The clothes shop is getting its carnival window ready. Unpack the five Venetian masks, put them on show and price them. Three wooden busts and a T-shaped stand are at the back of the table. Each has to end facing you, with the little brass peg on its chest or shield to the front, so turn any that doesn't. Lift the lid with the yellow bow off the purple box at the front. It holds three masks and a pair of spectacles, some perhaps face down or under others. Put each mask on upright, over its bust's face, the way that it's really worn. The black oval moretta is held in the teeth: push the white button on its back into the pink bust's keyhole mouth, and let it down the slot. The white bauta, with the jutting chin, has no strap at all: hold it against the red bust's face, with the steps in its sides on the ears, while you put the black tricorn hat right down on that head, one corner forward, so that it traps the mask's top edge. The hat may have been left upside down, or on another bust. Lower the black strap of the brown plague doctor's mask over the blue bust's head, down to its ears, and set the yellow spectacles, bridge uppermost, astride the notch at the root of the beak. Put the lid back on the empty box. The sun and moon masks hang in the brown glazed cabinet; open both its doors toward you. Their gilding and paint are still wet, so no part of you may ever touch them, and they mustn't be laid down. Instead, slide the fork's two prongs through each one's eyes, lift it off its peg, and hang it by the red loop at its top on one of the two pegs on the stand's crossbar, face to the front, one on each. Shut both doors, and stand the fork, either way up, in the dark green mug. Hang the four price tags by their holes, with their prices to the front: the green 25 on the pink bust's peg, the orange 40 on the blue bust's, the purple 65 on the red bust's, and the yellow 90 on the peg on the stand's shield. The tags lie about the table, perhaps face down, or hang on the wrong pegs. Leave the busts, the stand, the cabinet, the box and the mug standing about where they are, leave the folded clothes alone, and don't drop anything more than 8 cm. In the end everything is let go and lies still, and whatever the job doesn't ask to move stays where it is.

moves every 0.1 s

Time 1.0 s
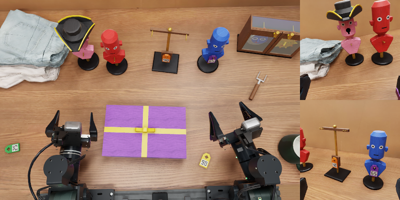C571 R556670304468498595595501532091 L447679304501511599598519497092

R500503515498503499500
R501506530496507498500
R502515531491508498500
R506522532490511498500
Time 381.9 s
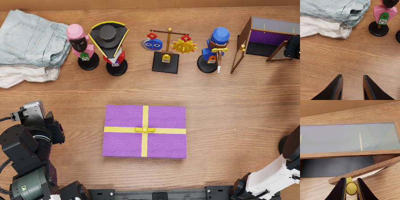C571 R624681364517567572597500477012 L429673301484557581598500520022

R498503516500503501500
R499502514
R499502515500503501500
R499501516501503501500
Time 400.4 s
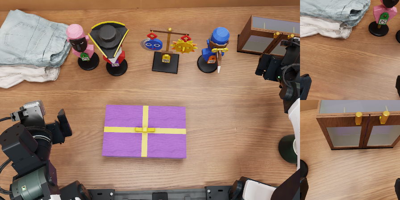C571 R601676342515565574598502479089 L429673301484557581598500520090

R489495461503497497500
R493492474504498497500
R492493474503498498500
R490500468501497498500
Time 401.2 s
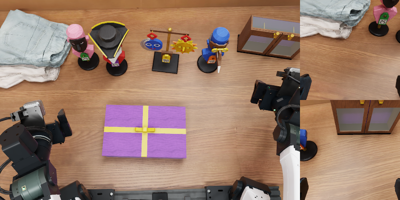C571 R594674320514560578598502481089 L429673301484557581598500520090

R490501466501498498500
R492498473502497498500
R493500477501497498500
R493501481
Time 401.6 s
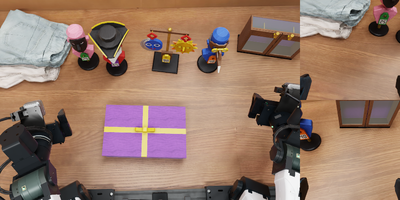C571 R591674311514559580598501482089 L429673301484557581598500520090

R494501485
R496501488
R497501489500499499500
R498502490
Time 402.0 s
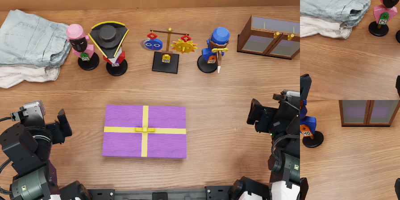C571 R590673307513557581599501483089 L429673301484557581598500520090

R498502490
R498502491500498499500
R498502492
R498502494
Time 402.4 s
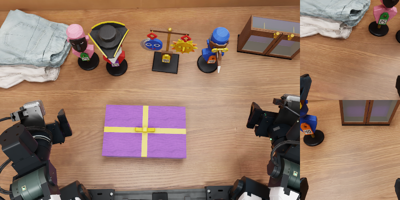C571 R589673304513556581599501483089 L429673301484557581598500520090

R498502496
R499502498
R500502498
R500502498
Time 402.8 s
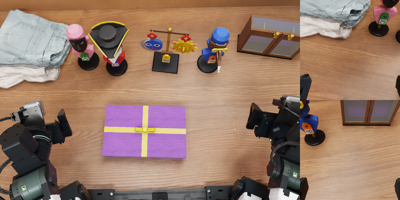C571 R589673304513556582599501484089 L429673301484557581598500520090

R500502498
hold
hold
hold
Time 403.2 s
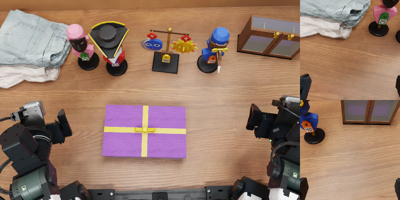C571 R589673304512557581599500485089 L429673301484557581598500520090

hold
hold
hold
hold
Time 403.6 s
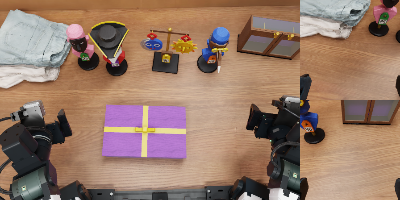C571 R589673304512557581599500485089 L429673301484557581598500520090

hold
hold
hold
hold
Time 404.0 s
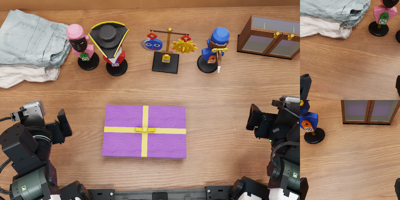C571 R589673304512557581599500485089 L429673301484557581598500520090

hold
hold
hold
hold
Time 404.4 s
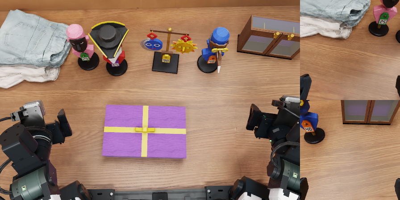C571 R589673304512557581599500485089 L429673301484557581598500520090

done
